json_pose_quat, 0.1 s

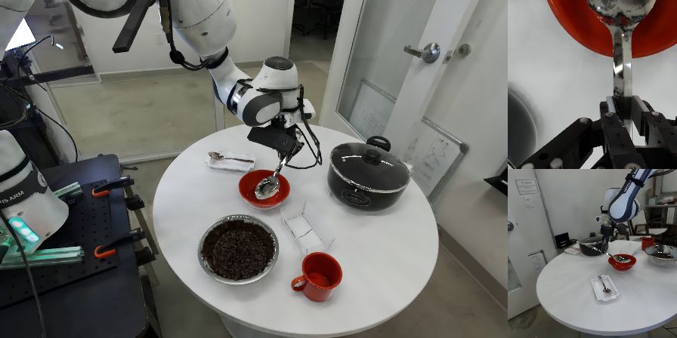R 685 17 109, 22 10 -97, -51 86 -2, 20. Camera 260 -578 658, 36 68 -64, 90 -44 3
{"arm": {"position": [0.685, 0.017, 0.109], "rotation": [0.121, -0.265, 0.957, 0.021], "gripper": 0.020}}

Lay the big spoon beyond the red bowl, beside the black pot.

{"arm": {"position": [0.692, 0.024, 0.158], "rotation": [0.087, -0.329, 0.940, 0.000], "gripper": 0.000}}
